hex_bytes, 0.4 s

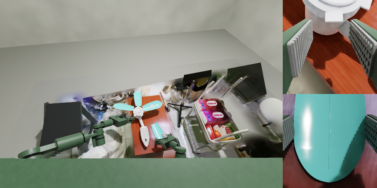R 160 988 332, -15 86 49, 92 -6 39, 72. L -73 906 469, 52 68 52, 82 -22 -53, 40. Base. Camera 1005, 0 79 62, 100 0 0

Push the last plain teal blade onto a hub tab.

82080A7AE7F47E07FB49E82982C8FE7DA7F0820A60800800800
